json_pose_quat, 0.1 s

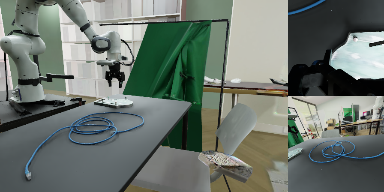R 442 297 143, 2 -2 -100, -100 9 -2, 88. Camera 1189 -631 354, -48 85 -22, 87 50 0
{"arm": {"position": [0.442, 0.297, 0.143], "rotation": [0.001, 0.676, -0.737, 0.014], "gripper": 0.088}}

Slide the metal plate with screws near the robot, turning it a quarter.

{"arm": {"position": [0.440, 0.300, 0.142], "rotation": [0.002, 0.677, -0.736, 0.000]}}
